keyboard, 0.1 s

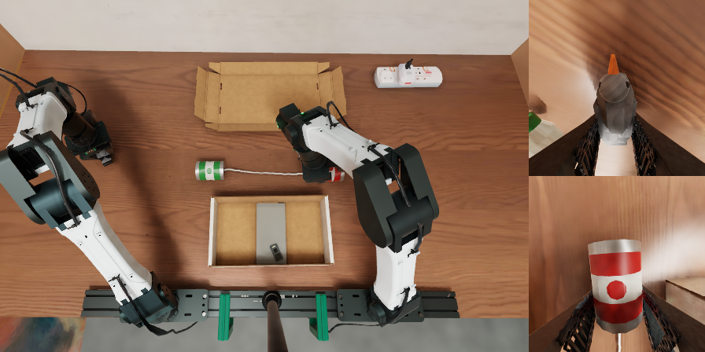R 167 761 273, 36 93 -3, 1 -4 -100, 52. L -444 771 330, 1 100 -4, 88 1 48, 37. Camera 790, 1 95 32, 100 -1 0

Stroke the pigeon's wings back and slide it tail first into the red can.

R> a6 r6 w5 i3 q4 j1 x12 L> d5 r6 i1 e1 l1 x17
